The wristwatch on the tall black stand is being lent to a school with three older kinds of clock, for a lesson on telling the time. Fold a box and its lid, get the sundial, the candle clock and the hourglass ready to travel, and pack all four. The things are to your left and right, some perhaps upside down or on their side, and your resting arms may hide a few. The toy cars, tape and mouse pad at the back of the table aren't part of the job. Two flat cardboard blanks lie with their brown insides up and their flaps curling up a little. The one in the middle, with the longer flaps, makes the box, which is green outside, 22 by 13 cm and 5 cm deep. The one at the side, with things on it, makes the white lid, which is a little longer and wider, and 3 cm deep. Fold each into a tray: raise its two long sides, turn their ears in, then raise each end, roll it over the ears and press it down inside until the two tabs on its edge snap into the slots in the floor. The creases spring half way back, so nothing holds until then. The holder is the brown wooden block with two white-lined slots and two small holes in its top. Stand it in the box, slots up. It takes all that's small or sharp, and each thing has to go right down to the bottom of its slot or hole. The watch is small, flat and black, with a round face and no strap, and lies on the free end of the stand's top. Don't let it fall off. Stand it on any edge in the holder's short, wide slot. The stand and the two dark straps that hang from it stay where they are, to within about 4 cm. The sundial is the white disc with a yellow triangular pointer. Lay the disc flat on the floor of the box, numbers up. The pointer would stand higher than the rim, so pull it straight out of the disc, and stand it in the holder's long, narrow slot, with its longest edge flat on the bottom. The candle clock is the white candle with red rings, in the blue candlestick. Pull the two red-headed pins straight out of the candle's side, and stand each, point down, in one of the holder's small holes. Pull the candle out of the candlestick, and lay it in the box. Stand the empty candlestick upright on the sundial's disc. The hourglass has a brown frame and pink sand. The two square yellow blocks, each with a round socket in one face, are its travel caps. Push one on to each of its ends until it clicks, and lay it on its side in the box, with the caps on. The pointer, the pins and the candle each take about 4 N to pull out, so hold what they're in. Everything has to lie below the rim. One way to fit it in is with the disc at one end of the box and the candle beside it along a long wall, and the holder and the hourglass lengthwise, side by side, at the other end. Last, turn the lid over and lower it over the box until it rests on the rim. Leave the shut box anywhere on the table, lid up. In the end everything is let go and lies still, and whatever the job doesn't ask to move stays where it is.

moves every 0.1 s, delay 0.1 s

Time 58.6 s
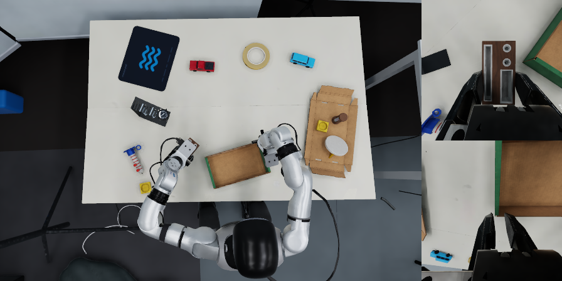C584 R549791274501600499404501472019e563725243 L476790269530585543575507434050e448740210

L533488493506515503490
L530489495506513502490
L531493494505514503490
L534496492505516503490
L529496494505514503490
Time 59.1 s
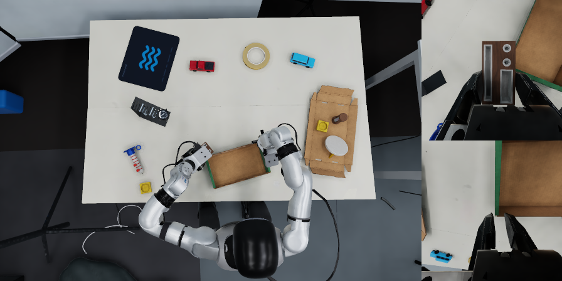C584 R549791274501600499404501472019e563725243 L490787265536584541559514420050e449740212

L527498494505513504490
L527500495505513503490
L528500494505513503490
L515500498504507502490
L513500499504506502490
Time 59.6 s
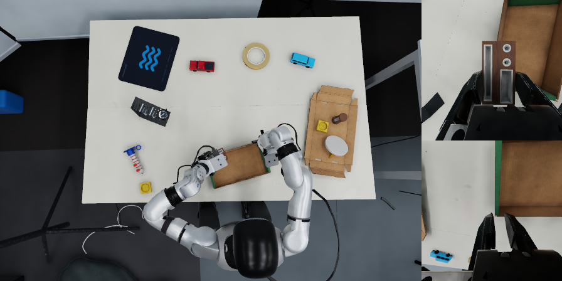C584 R549791274501600499404501472019e563725243 L502788261540584537541520411050e452743217

L513501500504506502490
L515500499504507501490
L512500500504505501490
L510500501504504501490e505507505
L510499501503504501490
